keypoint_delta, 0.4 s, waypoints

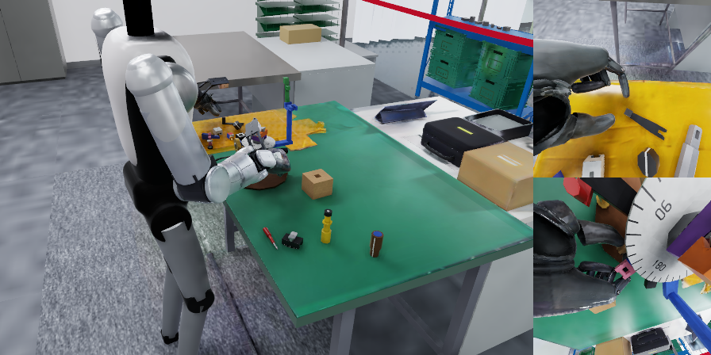R 0 694 1278, -27 76 60, 90 -2 44, 11, tips 61 135 57, 40 126 139, 26 99 68, 2 107 72, -20 113 68. L -209 711 1776, 64 76 -6, -9 0 -100, 35, tips 52 -123 93, 5 -135 149, -8 -97 68, -29 -99 69, -49 -97 67. Camera 768, 0 51 86, 100 0 0

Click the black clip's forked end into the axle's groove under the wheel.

R500500500510499505490500495t500500500m500500500r500500500 L510513498500502514498501490t497497493i501506497l500500500
